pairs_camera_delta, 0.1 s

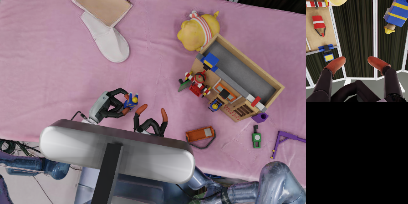R 2 20 846, 23 -95 23, -97 -25 -7, 43, tips 29 98 121, 23 133 140, 4 69 73, -14 77 67, -32 79 67. L -81 9 946, 99 1 -15, 6 -93 35, 22, tips -18 96 114, -2 117 148, 7 71 81, 25 77 72, 45 80 77. Camera 1111, 0 -18 -98

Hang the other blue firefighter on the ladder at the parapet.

R: rotation rx=+0.1 ry=-0.1 rz=+0.0 grip=+6 thumb thumb_x=+0 thumb_y=+1 thumb_z=-1 index index_x=+0 index_y=+0 index_z=+0 little little_x=+0 little_y=+0 little_z=+0 | L: position x=+23 y=-4 z=-12 rotation rx=-1.7 ry=+3.3 rz=+0.6 grip=-22 thumb thumb_x=+0 thumb_y=+0 thumb_z=+0 index index_x=+0 index_y=-1 index_z=+0 ring ring_x=+0 ring_y=+0 ring_z=+0
